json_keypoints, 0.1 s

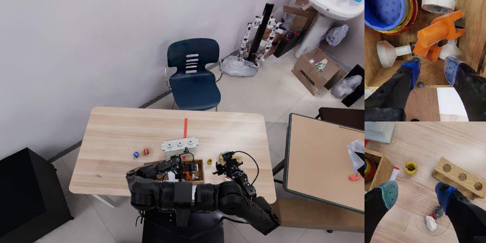R 255 -187 166, 65 28 -71, 39 -92 0, 44. L 209 22 58, 1 -17 -99, -100 -9 0, 28. Camera -176 15 1324, 50 2 -86, 4 -100 1
{"right": {"points": [177.0, -220.0, 250.4, 242.7, -157.2, 165.9, 267.6, -216.0, 165.7]}, "left": {"points": [207.2, 42.7, 176.2, 185.0, 20.1, 58.0, 232.8, 24.3, 58.0]}}

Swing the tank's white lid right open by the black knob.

{"right": {"points": [177.0, -220.0, 250.3, 242.6, -157.0, 165.6, 267.7, -216.6, 165.5]}, "left": {"points": [207.2, 42.5, 176.3, 185.2, 19.8, 58.1, 232.6, 24.0, 58.0]}}
